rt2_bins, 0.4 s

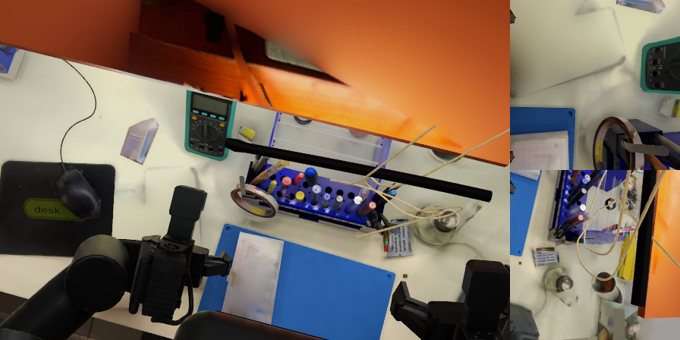R 258 -222 296, 58 10 -81, 18 -98 0, 107. L 229 151 102, 31 0 -95, 1 -100 0, 107. Camera 163 20 1192, 20 6 -98, 26 -97 0

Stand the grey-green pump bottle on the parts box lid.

0 128 128 128 128 128 128 0 134 143 132 129 125 126 0
